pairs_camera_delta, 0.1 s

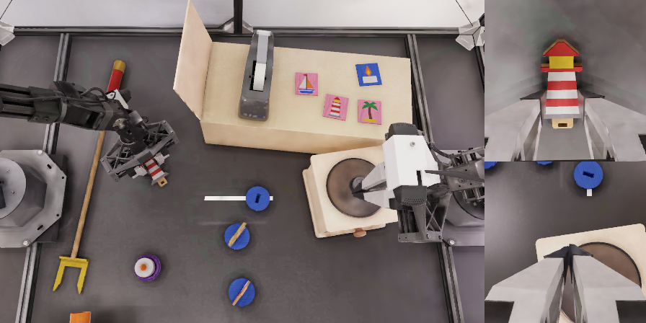R 188 47 558, -58 24 78, -1 -96 29, 0. L -195 15 813, 10 44 89, 82 -55 18, 24. Camera 795, 1 -30 -95

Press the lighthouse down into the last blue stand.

R: position x=+0 y=+0 z=+0 rotation rx=+0.0 ry=+0.1 rz=-0.1 | L: position x=+0 y=+0 z=-13 rotation rx=+1.4 ry=+1.3 rz=+2.4 grip=-24
